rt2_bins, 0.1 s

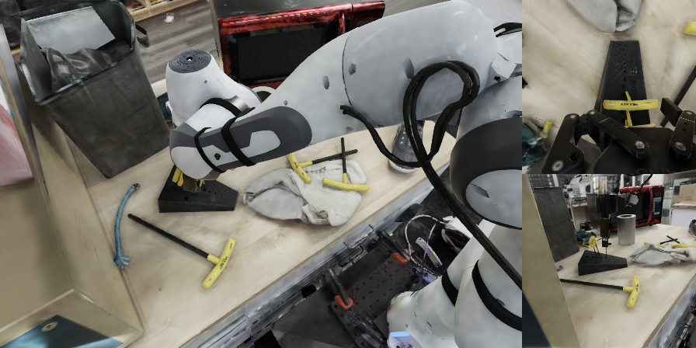R 550 256 102, 6 6 -100, -67 75 1, 88. Camera 110 383 760, 46 -31 -83, -57 -82 0

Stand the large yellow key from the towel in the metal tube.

0 126 125 133 122 127 139 116
